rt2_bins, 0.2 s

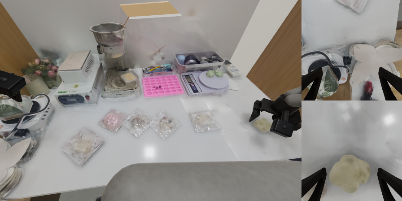R 325 -384 16, 0 -1 -100, 58 82 -1, 79. L 269 436 184, -1 0 -100, -100 3 1, 88. Base. Camera 67 59 427, 69 -1 -72, -2 -100 0

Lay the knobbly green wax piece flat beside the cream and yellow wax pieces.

0 127 129 128 129 129 130 30 128 128 128 128 128 128 3 128 128 128
